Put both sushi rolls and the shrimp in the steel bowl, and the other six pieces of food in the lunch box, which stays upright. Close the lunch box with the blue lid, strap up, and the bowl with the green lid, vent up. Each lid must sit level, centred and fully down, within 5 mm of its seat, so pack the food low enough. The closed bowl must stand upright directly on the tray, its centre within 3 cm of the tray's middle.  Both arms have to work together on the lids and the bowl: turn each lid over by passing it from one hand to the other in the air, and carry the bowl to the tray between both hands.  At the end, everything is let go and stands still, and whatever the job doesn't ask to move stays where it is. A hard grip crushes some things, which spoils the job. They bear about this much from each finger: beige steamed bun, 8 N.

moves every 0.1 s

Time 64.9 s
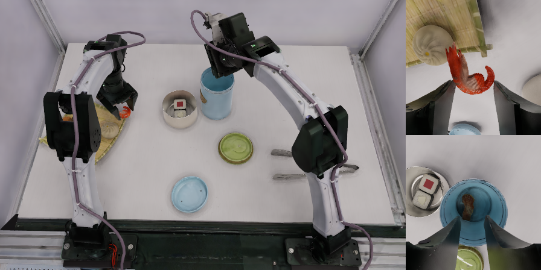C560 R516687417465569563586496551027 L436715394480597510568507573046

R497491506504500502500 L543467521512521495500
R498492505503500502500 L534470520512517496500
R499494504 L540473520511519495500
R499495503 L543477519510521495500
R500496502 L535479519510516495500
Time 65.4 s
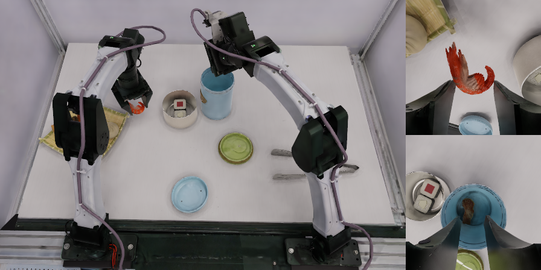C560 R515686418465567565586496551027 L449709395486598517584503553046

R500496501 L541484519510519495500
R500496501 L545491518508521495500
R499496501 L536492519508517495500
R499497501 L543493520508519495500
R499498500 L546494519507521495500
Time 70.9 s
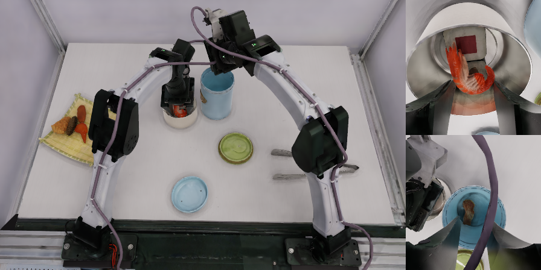C560 R515684418464566566586496551027 L482723401507597525600494498046

L502498504503500499514
L501498503503500499507
L501498503503500499505
L501498502
L501498502
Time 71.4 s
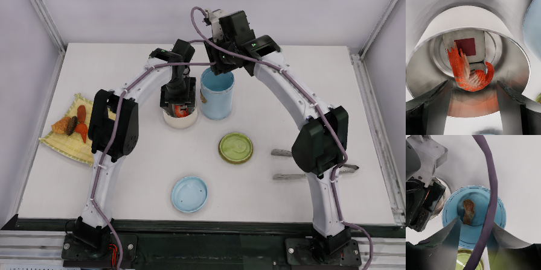C560 R515685418464566566586496551027 L482723401507596526600493498053

L501497502
L501498502
L500493500
L500488499
L497474499
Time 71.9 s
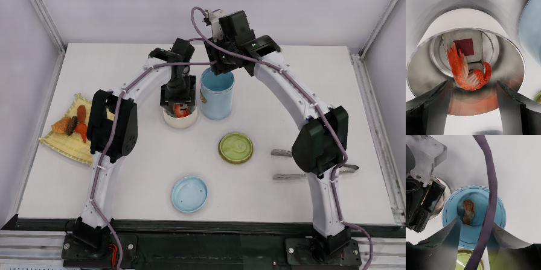C560 R515685418464566566586496551027 L482721402508596528600492497053

L495459498
L483453499500498501500
L469456497500497502500
L454473492498496503494
L444486493498495504494
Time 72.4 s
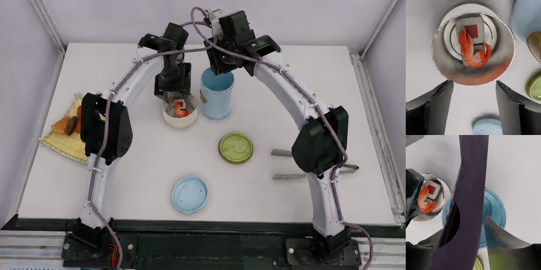C560 R515685418464566566586496551027 L480707402509594532600491498051

L440497494498494504495
L442504495498495504500
L448506500500496503500
L449505503502496503500
L463503504502498502500
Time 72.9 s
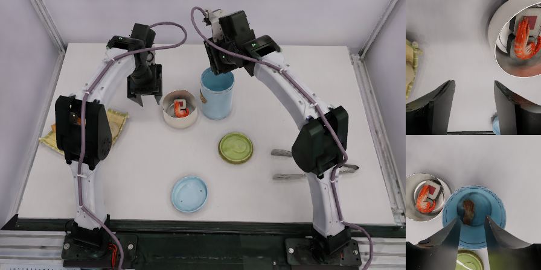C560 R515685418464566566586496551027 L457706399504595531600494507046

L462501505503498502494
L460501505503498502494
L453503502502497503495
L460503502501497502500
L460503503502497502500
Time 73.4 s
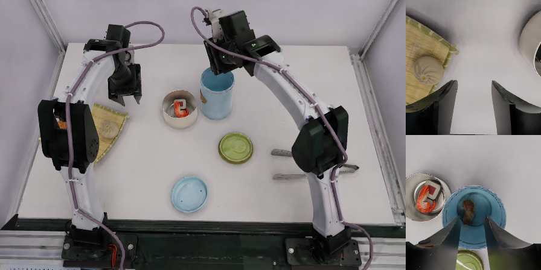C560 R515685418464566566586496551027 L444706400501594534599496511040

L460503503502497502500
L453504501501497502500
L462503502501497502500
L459503502501497502500
L460504500501498502500
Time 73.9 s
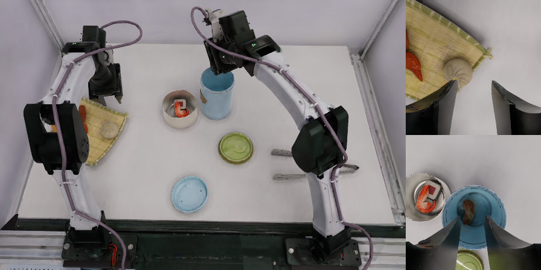C560 R515685418464566566586496551027 L429706400496593536599497516040

L455504500502498502500
L463504500
L460503501502497501500
L462503502502498501500
L461504501501498501500
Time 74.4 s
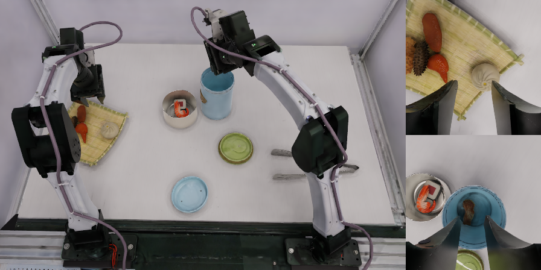C560 R515685418464566566586496551027 L414706399492592539598500521040

L466505500
L470508500500498500500
L477509501
L480511502500500499500
L482512501
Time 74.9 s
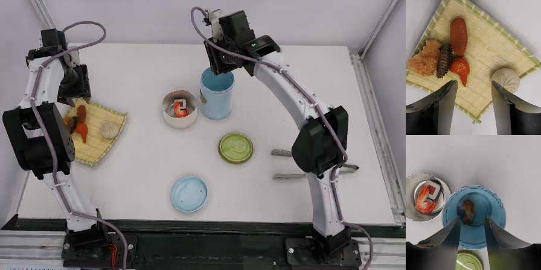C560 R515685418464566566586496551027 L404705399489591541597501523040

L484514501499500499500
L486515501
L490514501
L492516501498500498500
L492519500
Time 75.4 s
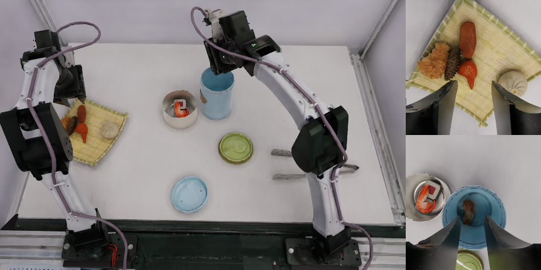C560 R515685418464566566586496551027 L401706399488590542597502524040

L491521500
L492520500498499498500
L493517501
L495516501
L496514501498500498500
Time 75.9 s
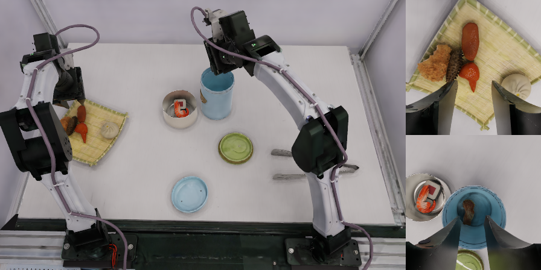C560 R515685418464566566586496551027 L400707399488590542597501524040

L496513500498500498500
L496513500497500498500
L498513499497500498500
L500512499497500499500
L501506500
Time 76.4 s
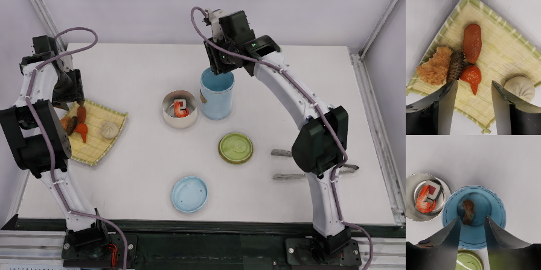C560 R515685418464566566586496551027 L398711399490591540597500524040

hold
hold
hold
L500503502500503500500
L499508503499507500500
L498518506498514500500
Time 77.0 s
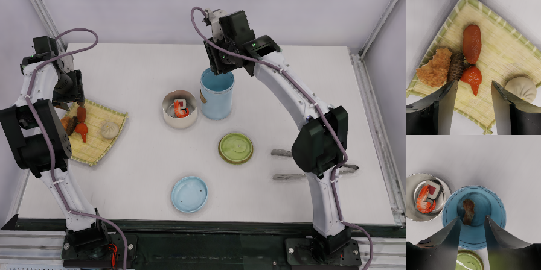C560 R515685418464566566586496551027 L398711399490591540597500523040

L496528509497520500500
L495531509498520500505
L494527509499518500505
L495519509501514500500
L497510507502510500500
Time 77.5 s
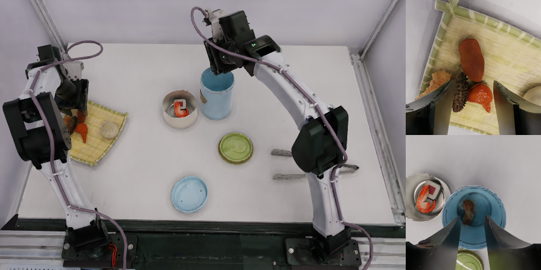C560 R515685418464566566586496551027 L397723402499593537600500501045

L498509505502506500500
L499509503501503500500
L499511501
L500513499
L500514498
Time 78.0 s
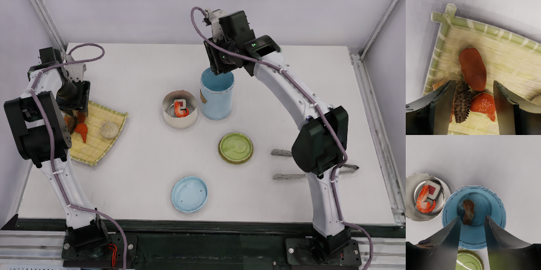C560 R515685418464566566586496551027 L397726403500592538600501497045

L500511498
L500509499
L500508500
L500507500
L500506499
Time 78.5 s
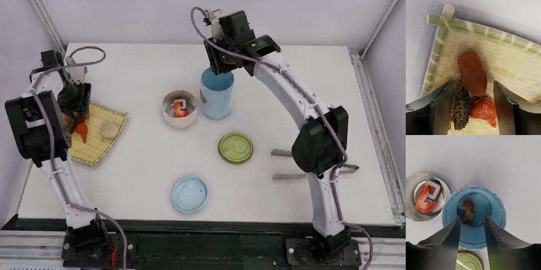C560 R515685418464566566586496551027 L397729403500592538600501497045

L500505498
L500504498
L500503498
L500503498
L500503498499501499494
L500502498500501499494
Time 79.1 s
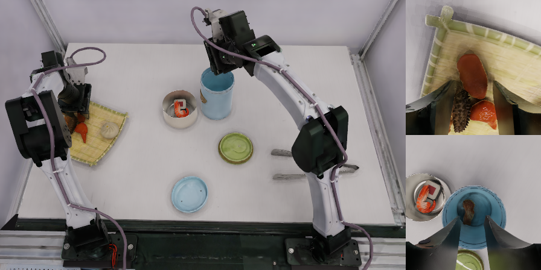C560 R515685418464566566586496551027 L397730403501592538600501497042

L500501498500500499487
L500500498500500499487
L500498500500500500487
L501498501500500500487
L501498501500500500487
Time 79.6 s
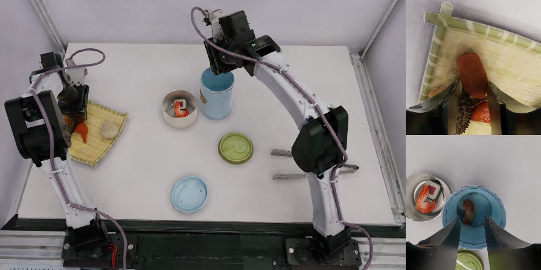C560 R515685418464566566586496551027 L397730402501593538600500497029

L501498500500500500487
L501498501500500500487
L501498500500500500494
L501498500500500500494
L501498501500500500494
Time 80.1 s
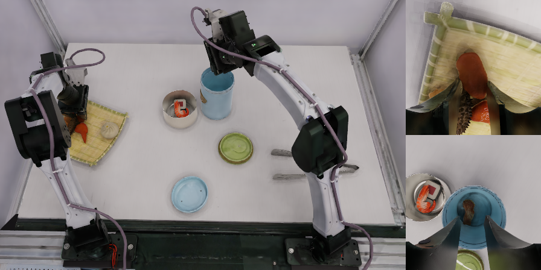C560 R515685418464566566586496551027 L397730402501593538600500497028

L500498500500500500504
hold
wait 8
L500498501
L500498502
L500498502
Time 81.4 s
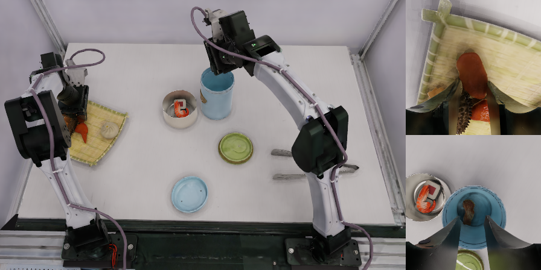C560 R515685418464566566586496551027 L397730402502593537600500497028

L499498502
L499498503
L499498502
L500499502
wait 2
L500496501
L500493501
L502482500501501500500
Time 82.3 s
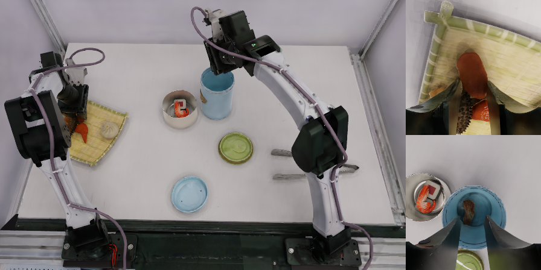C560 R515685418464566566586496551027 L397730402501593537600500497028

L504471499
L515464493503505499500
L524457489506509498500
L524462488506509498500
L534470483506513497500
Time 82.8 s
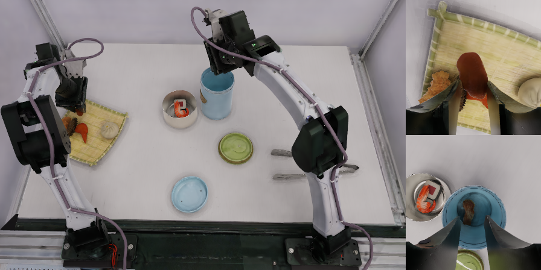C560 R515685418464566566586496551027 L400717402504590544600500492028

L540484479505515496500
L542494475503516496500
L544491479506517496500
L544485485510518496500
L541483487511517496500
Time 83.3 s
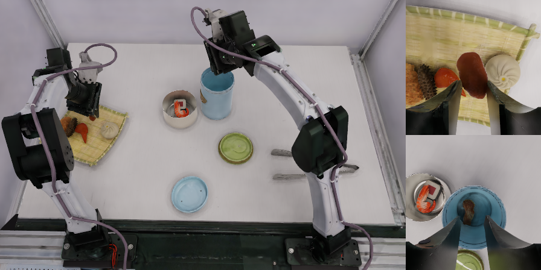C560 R515685418464566566586496551027 L415713394516588545597495474028

L542483487511518496500
L543484487511518496500
L542488486510518496500
R501499497499500501500 L544488484510518495500
R501499494498500502500 L544487484510518495500
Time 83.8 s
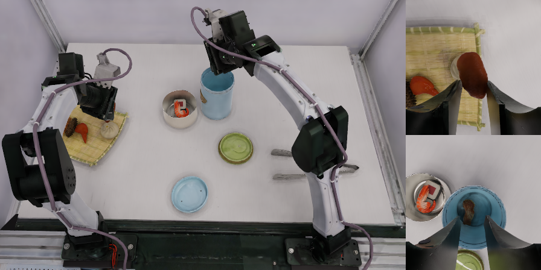C560 R515685418464566566586496551027 L428707389528582549590495457028

R501499491496500503500 L541488485510517495500
R499495483493499506506 L543487484510518495500
R499490477491498509506 L544487484510518495500
R500488472489498509505 L542489484510517496500
R503485465487498511507 L543489483510518495500
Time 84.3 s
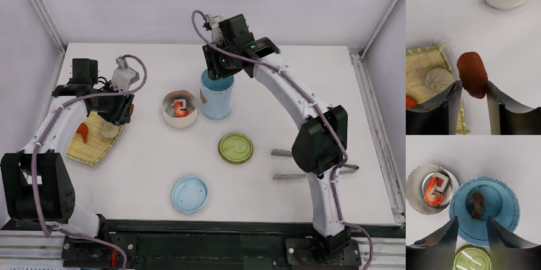C560 R514690414460571558585505552034 L445701382544575550578496438028

R504478461486498513507 L543489483510518495500
R505474460487498513505 L541490484509517495500
R504472459487498514507 L542489483509517495500
R503474458485497514506 L543489482510517495500
R503478458485497514500 L540490483509516495500
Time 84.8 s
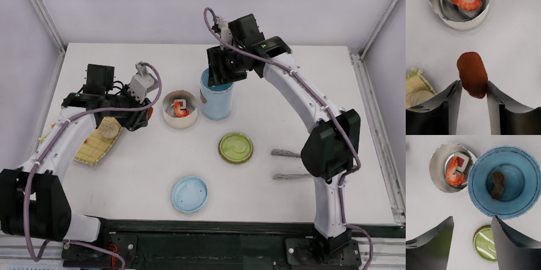C560 R514688404452573548583522550045 L458696377555568548566499425028

R502480458484497514500 L542489483510517495500
R503481456483497514500 L542489484510517495500
R502479457484497514500 L540491484509517495500
R502477457484497514500 L541490482509517495500
R502477455484497515500 L542489483510517495500
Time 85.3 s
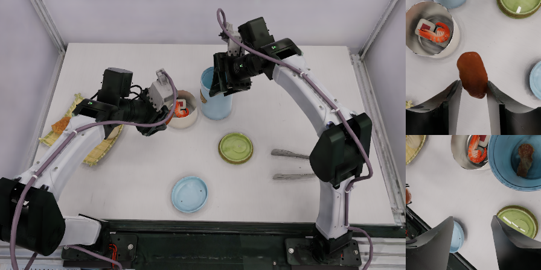C560 R514687392440574532578544545045 L475690370569560541548505413028

R501477457485497514500 L540489483510516495500
R502477455484497515500 L541489483510517495500
R501476456484496515500 L541489483510517494500
R501478458484496514500 L539490484509516495500
R498480456484496514500 L538492485509515495500
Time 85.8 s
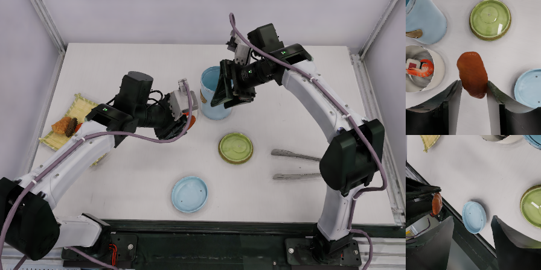C560 R514686380430569518570561537045 L490686363579553531530511405028

R495484454484497515500 L536494487510514495500
R489490457486497513500 L528498492508511495500
R485491466491497511500 L519502496507508496500
R481490477496497510500 L511507499504505497500
R484489482499497508500 L507510500502503499500
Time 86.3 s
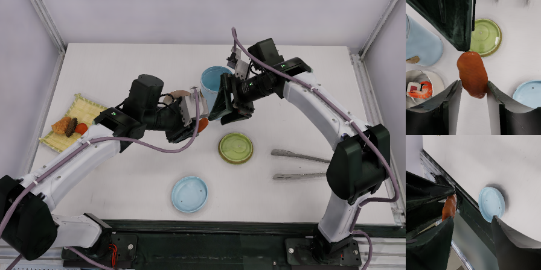C560 R511689369425566508565571526045 L498683361583548527522517404028

R487489485500498507500 L506509499502503499500
R489488488501498506500 L506509499501503499500
R490487488502498505500 L505509499
R489488488502498505500 L505509499
R488488487502498505500 L505508499
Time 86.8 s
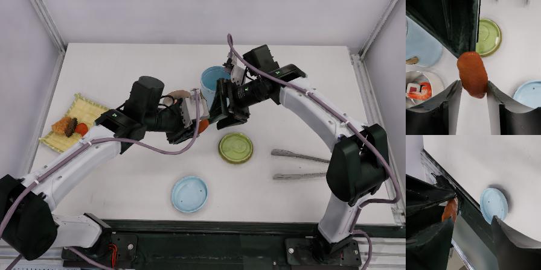C560 R509693367425565508565572524045 L498685361584548527521517404028

R488486488502497505500 L505505499
R487483488503497506500 L505501500
R485482487503496506500 L505498500
R485481486503496507500 L504497499
R485479486503496507500 L504496499
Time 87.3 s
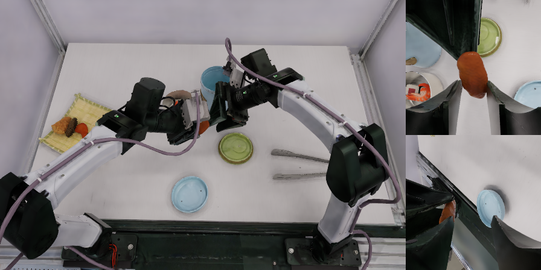C560 R509695367426567509567570524045 L498686361584548526520518404028

R486477486502496508500 L503498498
R487475487502495508500 L502499498
R488475487503495508494 L502500498
R488475487503495508494 L501500498
R489476488503495508487
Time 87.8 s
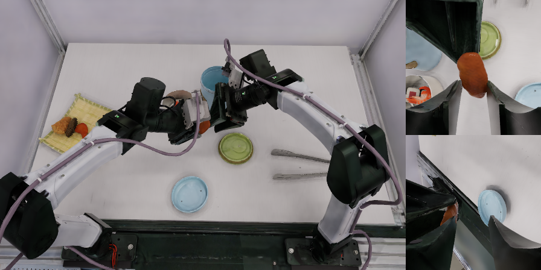C560 R508695367426567509567571524038 L499685361585546526519518404028

R490479490502496507487
R490481490501496507487 L499502500
R491484492500496506487 L498502500
R493486493500496506487 L498502501
R494488493500496505489 L497503501
